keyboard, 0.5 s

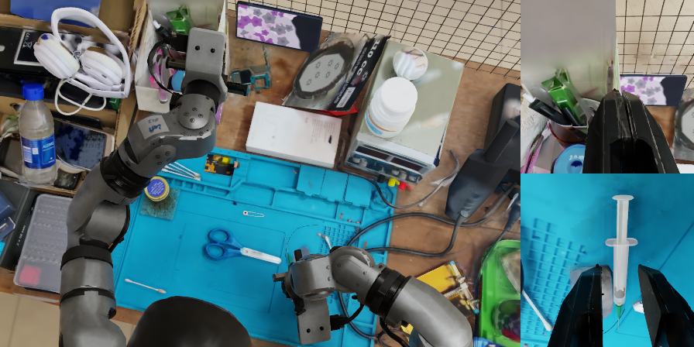R 60 1003 97, -8 100 3, -98 -7 -17, 25. L -64 799 428, 14 36 92, 99 4 -16, 1. Camera 1021, 0 96 28, 100 0 0

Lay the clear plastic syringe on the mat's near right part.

R> r1 w1 L> a1 f23 w1 x1
